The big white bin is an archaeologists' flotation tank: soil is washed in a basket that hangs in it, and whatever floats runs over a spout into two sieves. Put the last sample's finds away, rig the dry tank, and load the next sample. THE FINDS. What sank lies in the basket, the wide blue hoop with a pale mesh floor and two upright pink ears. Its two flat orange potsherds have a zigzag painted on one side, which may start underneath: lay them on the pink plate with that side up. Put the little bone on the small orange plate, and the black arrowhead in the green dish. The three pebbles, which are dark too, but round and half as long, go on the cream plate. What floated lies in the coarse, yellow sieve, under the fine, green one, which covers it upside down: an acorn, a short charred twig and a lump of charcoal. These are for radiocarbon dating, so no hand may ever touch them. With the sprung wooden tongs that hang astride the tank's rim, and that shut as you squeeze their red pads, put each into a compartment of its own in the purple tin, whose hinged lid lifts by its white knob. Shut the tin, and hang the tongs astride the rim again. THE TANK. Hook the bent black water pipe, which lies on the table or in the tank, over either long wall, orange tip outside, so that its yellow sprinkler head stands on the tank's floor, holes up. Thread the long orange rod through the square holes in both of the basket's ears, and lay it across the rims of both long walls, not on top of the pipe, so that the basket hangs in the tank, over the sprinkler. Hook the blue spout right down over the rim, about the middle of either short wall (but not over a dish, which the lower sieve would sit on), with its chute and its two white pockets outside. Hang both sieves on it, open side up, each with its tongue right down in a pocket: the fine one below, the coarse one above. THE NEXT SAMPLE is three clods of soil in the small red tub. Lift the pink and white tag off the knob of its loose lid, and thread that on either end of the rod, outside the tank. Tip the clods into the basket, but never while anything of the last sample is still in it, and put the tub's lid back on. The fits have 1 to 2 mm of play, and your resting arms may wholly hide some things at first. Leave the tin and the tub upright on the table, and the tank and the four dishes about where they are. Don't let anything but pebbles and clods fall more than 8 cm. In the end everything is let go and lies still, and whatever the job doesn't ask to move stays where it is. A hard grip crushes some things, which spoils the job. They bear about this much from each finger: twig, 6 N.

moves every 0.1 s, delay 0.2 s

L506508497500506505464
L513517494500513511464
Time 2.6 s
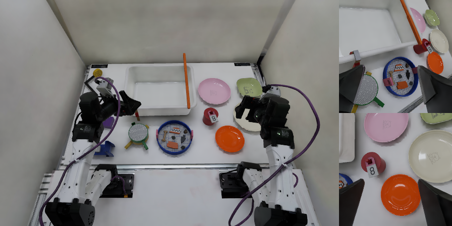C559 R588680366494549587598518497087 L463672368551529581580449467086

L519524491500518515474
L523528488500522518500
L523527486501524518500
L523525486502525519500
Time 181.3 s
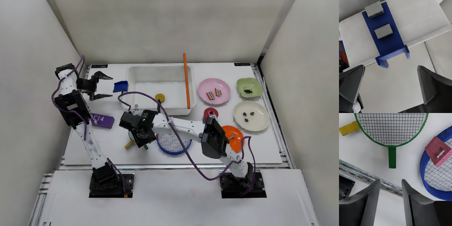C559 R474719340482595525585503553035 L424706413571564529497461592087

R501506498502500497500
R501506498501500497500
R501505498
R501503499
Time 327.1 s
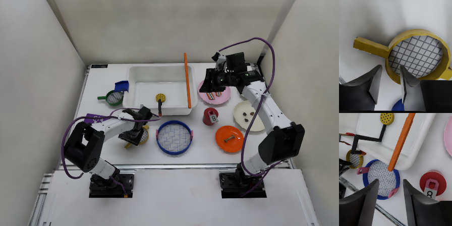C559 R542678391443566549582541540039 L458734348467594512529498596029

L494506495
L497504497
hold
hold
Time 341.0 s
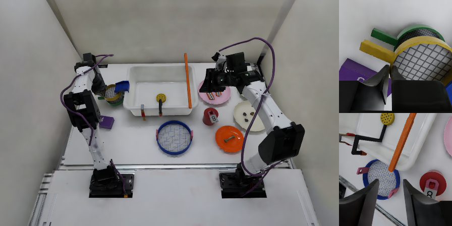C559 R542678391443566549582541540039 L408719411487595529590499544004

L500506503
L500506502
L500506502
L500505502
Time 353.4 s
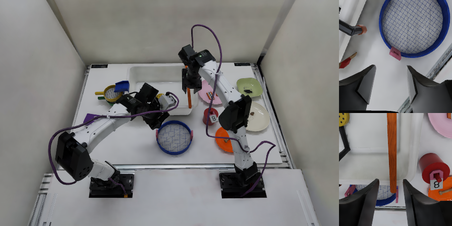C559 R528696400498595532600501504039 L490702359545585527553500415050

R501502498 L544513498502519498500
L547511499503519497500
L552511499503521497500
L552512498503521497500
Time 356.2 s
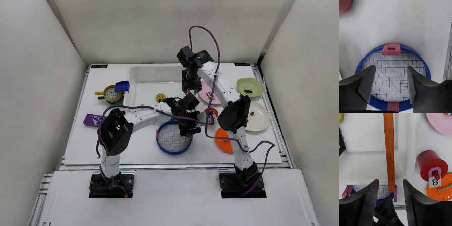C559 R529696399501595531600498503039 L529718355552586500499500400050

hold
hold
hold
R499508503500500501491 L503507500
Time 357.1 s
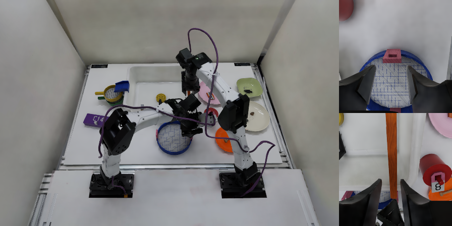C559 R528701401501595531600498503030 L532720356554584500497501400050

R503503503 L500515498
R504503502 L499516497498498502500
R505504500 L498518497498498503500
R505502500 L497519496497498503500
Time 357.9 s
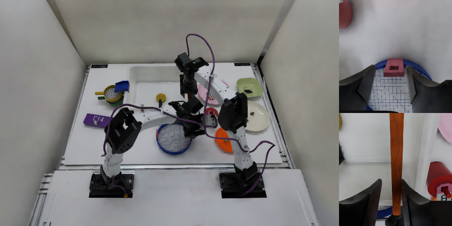C559 R526708403500595532600499504030 L536724356555584500496502400050

R507496496 L493511495497498503500
R506495497 L493511495498498503500
R504493499 L493510495498498503500
R502495499 L494508496498498503500
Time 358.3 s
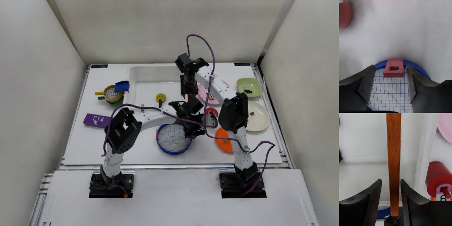C559 R527708402500595531600499504030 L536725356555584500497502400050

R501498498 L497504499
R500501498 L498501501
R500503499 L498501501
R499503500 L499500502
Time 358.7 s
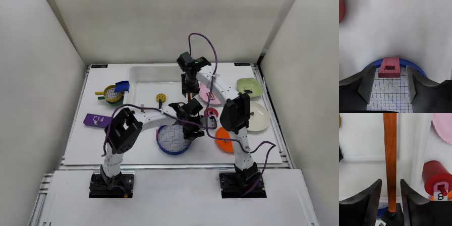C559 R528706402499595532600499505030 L534727355553585499498500400050

R499502500
R500502500
R500502500
R500502500
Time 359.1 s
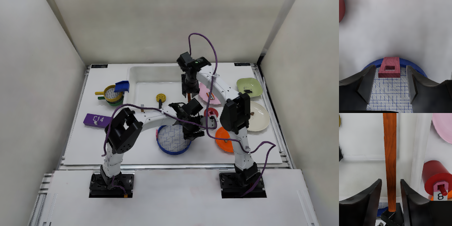C559 R528706402499595532600499505030 L534727355553585499498500400050

R499502500
R500502500
hold
R500502500
L501498501
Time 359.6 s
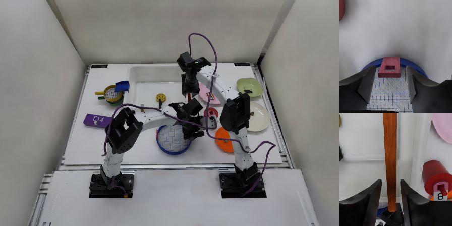C559 R528706402499595532600499505030 L534727355552585499499500400050

L501498501
L501498501
L501498501
L501498501
R500502500500500500470 L501498501501501499475
R500502500500500500470 L501498501501501499475
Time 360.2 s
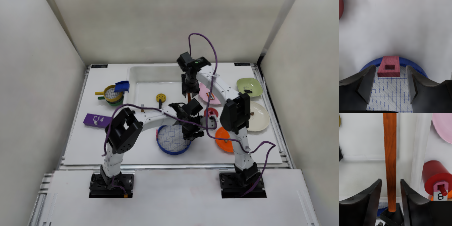C559 R528706402499595532600499505030 L534727355552585499499499400050

R500502500499500500482 L501498501501501499483
R500502500499500500487 L501498501501500499494
R500502500500500500487 L501498501501500499494
R500501500500500500487 L501498501501500499494
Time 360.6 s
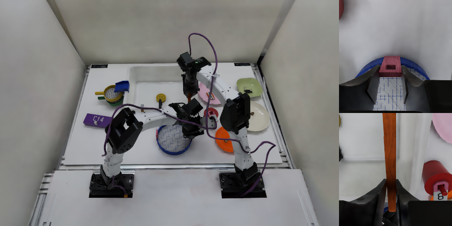C559 R528706402499595532600499505014 L534727355552585499499499400032

R500490500 L498499501500501499504
R500479500 L495499502
R507471500500499500490 L492500502500501500490
R514467499500497500490 L491500501
R527468494499494499490 L488500501500502500504
R536467493499491498490 L486500501
R538464493500489499490 L484500500
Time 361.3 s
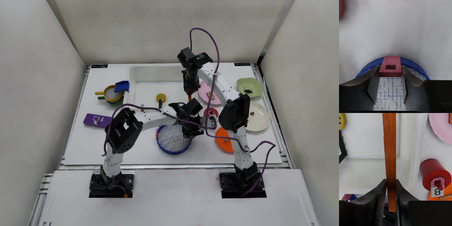C559 R529700403498595532600500506014 L533727355552585499498500400032

R539456492502487500490 L482500500500502500500
R538448490505486502490 L481500500
R527452491506488502490 L484500499
R525458489506488502490 L485500498
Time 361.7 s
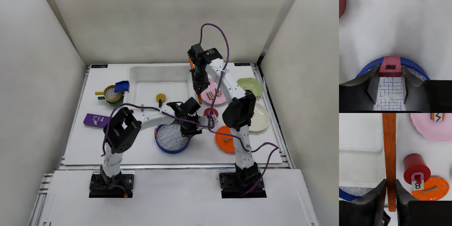C559 R540697402499597526599498513014 L531727356553585499497500400032

R524466487505487502490 L486500498499502500500
R527475484504485501490 L485499498
R530480481503483501490 L484500499500502500500
R535485480504481501490 L483500498
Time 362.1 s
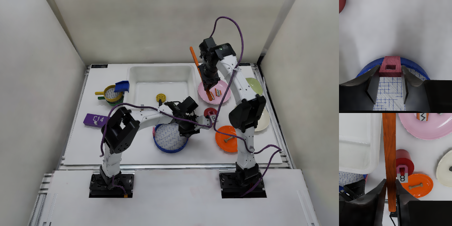C559 R549689401495596527597498522014 L529727357553585498496501400032

R535489481506479502490 L482500498500502500500
R530491483506479503490 L483500498
R529492484507478503490 L486500498
R528494486508477503490 L488500497
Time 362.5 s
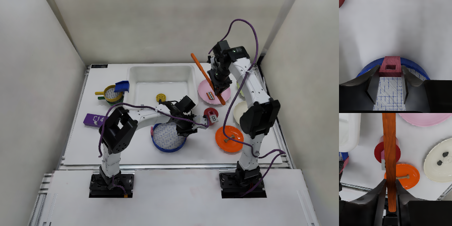C559 R561689392492597522593499536014 L526727358553585498495501400032

R527498485507478503490 L490499497
R529498484507477503490 L490500496
R530498485507477503490 L490500496
R529499484507477503490 L491500496
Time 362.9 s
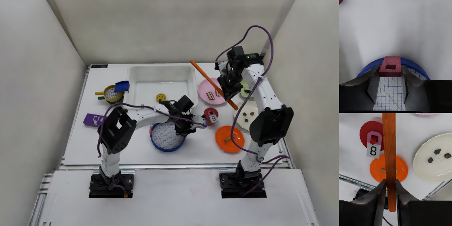C559 R572690386487597520586501551014 L525727358553585498495501400032

R531499483506476502490 L491500496
R531499482506476503490 L491500497
R531499481505476503490 L493500497
R532499478504476503490 L496500498
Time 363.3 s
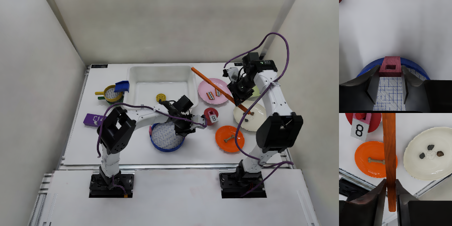C559 R584692380482597519576501565014 L524727358553585498494501400032

R531499476503475502490 L499500498
R529500474502475503490 L499500498
R528501472502474503490 L499500498
R528502471501474503490 L499500498
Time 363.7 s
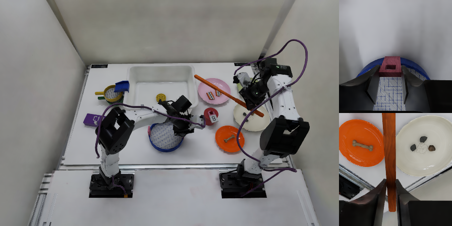C559 R597693375479596517564500577014 L523727358553585498494501400032

R526502471501475503490 L500500498
R521503474501477503490
R516505476501478504490
R510508478501480504490
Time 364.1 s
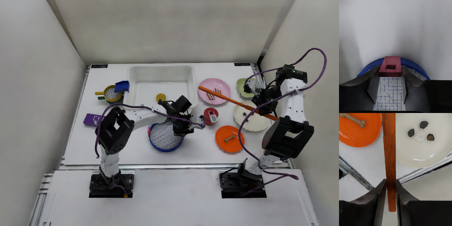C559 R610695369476596513549500587014 L523727357553585498494501400032

R507510479501482505490
R501512482501484505490
R498512484501486504490
R493515485501488504490
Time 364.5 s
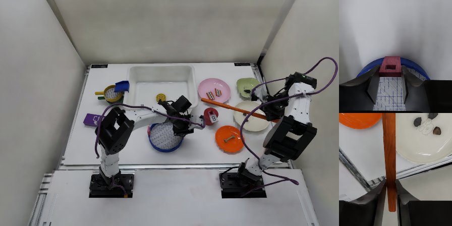C559 R617699364474596509535500594014 L523727357553585497494501400032

R492519487502488503490
R490522488503489502490
R489524490504490502490
R488522492504491501490
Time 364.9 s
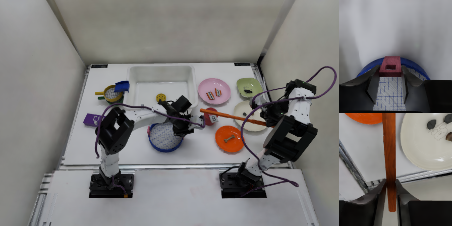C559 R617706359471596504524504597014 L523727357553585497494501400032

R489520494504492501490
R488519495504492500490
R488520495503493501490
R486520494503493501490
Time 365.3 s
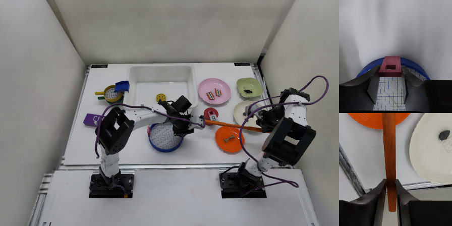C559 R615714355470595502517503598014 L523727357553585497494501400032

R485519495503492501490
R487512498503493500490
R487509499503494500490
R487507500503495500490
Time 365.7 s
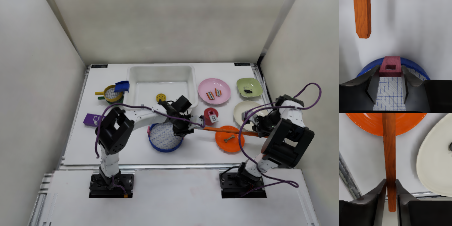C559 R612721352469595501512503599014 L523727357553585497494501400032

R487506497502496501490
R485504497501497501490
R485502499501497501490
R484501499
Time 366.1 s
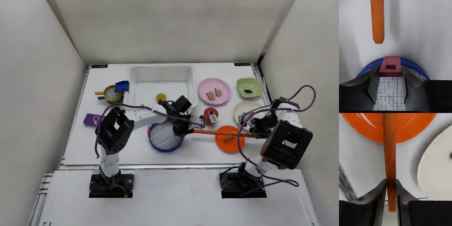C559 R610724352470595502509501600014 L523727357553585497494501400032

R484501498
R484501497
R485501496
R487500496
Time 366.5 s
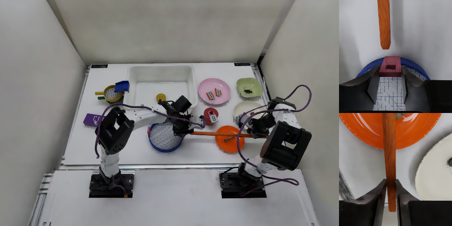C559 R608725353471596502506500600014 L523727357553585497494501400032

R490499496
R491499497
R491499496
R491499496
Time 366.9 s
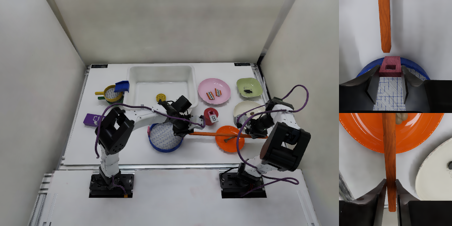C559 R607726353471596502506500600014 L523727357553585497494501400032

R491499496
R492498496
R493499497
R495499497
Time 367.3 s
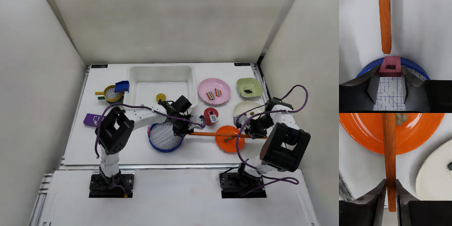C559 R606726353471596502506500600014 L523727357553585497494501400032

R496500497
R497500497
R498500498
hold
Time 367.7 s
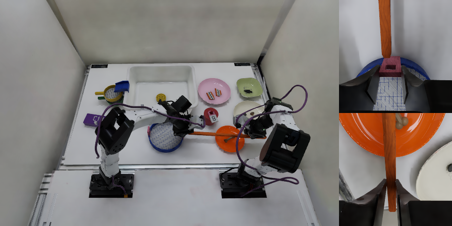C559 R605726352470595502506500600014 L523727357553585497494501400032

hold
hold
hold
hold
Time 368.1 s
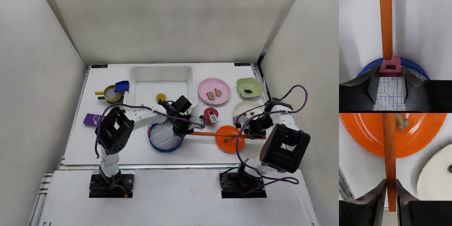C559 R604725352469595502506500600014 L523727357553585497494501400032

R501498500 L503499502
R501496500 L506499503
R501496500 L506499503
R501495501 L505501503
R502495503 L502506501
R502495504 L500508499
R503495504 L499509498
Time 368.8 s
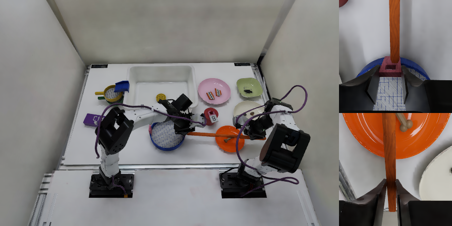C559 R604725351469595500506502600014 L525725359555584499494503400032

R503495505 L499508498
R503495505 L499508498
R503496505 L499507498
R503496505 L499504499
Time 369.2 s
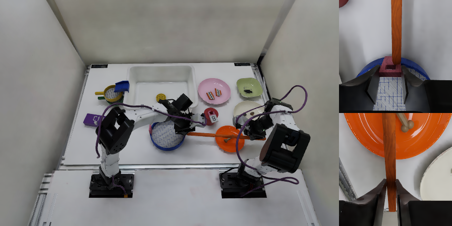C559 R604725351468595500506502600014 L525725359554584499494502400032

R502498503
R501499502
hold
hold
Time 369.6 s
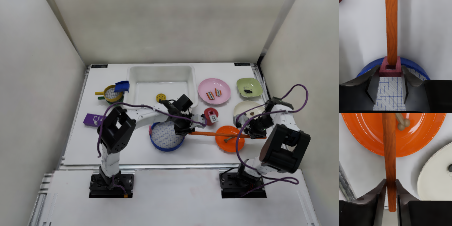C559 R604724352469595501506501600014 L524727358553585497494501400032

hold
L501500499
L502500498
L503500498
L502500498
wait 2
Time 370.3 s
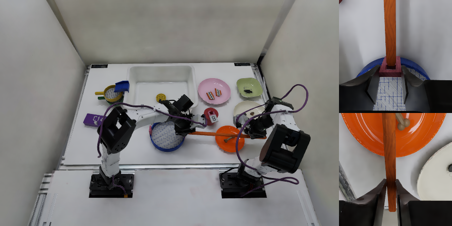C559 R604724352469595501506501600014 L525727358553585497494501400032

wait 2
L502500500
L504499500500501500500
L507499500
L509500500
L507501500
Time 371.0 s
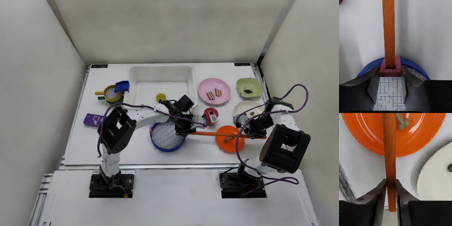C559 R604724352469595501506501600014 L526727358553585497494500400032

L505501499
L502501500
hold
hold
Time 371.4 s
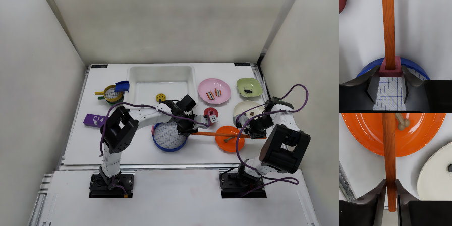C559 R604724352469595501506501600014 L528727358554584496493500400032

hold
R499501500
R497502500 L500500500
R494504500500501501490 L501500501
R492505498
R490507497
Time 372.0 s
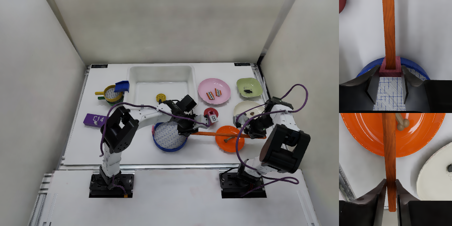C559 R604724352469595502506500600014 L528727358553584496493500400032

R489509495499502502490
R487509494498502503490
R487509493497502503490
R486508494498502502490 L501500500
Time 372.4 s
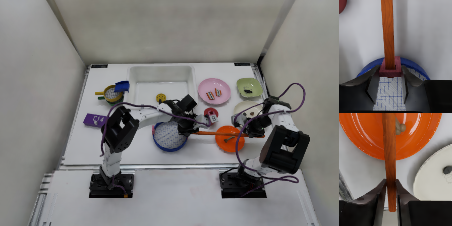C559 R602724353470595503505499600014 L528727358553585496493500400032

R489507494498502502490 L501500500
R489507493498502502490
R491506494498503502490
R491507493497502502490
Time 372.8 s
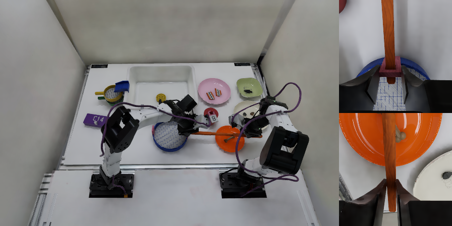C559 R599725353469595503505499600014 L528727358553585496493500400032

R493507493498502502490
R495507493498502502490
R496507493498502502490
R496507493498502502490
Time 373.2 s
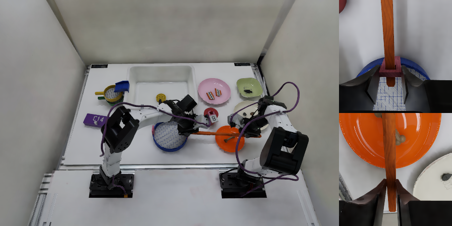C559 R598725353469595503505499600014 L528727358553585497493500400032

R496507493498502502490
R497506494498502501490
R499503497
hold
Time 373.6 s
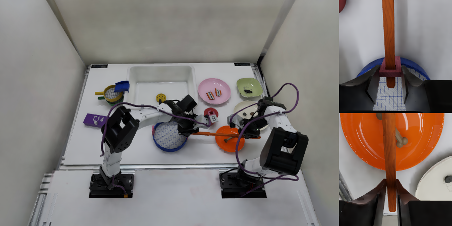C559 R597726352468595502507500600014 L528727358553585496493500400032

hold
hold
hold
L501499500501501500518
L501500500501501500518
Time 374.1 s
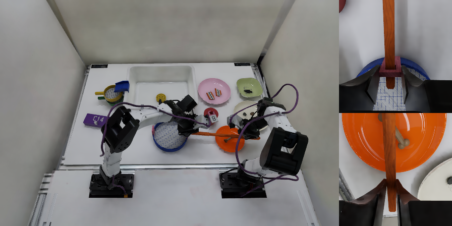C559 R597726352468595502507501600014 L528727358553585496493500400032

L500500500501501500516
hold
hold
L498501500
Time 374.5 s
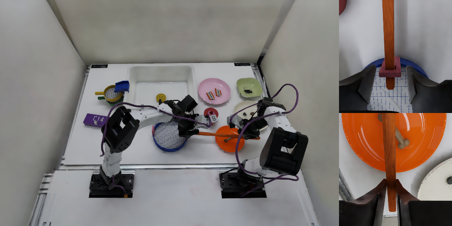C559 R597726352468595502508501600014 L529727358553585496493500400049

L498501500
L495490501
L491480501
L484477500
L478476499
L466477497500499497500
L454481496499499496500
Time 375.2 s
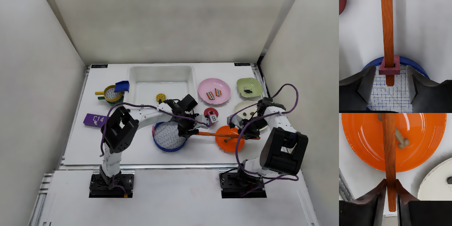C559 R597726352468595502508501600014 L528725357553585496491501400050

L446489492497500496500
L448492492496501494500
L451494490496503492500
L457497489496503492500
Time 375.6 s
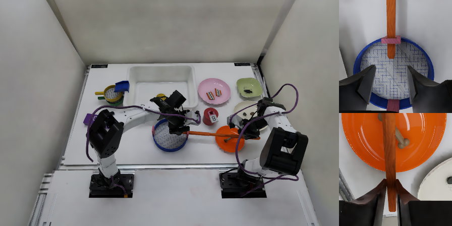C559 R597726352468595502508501600014 L516718358556583500495503400050

L459498490496504492500
L462498491496504491500
L462500492496504492500
L464502491495504493500
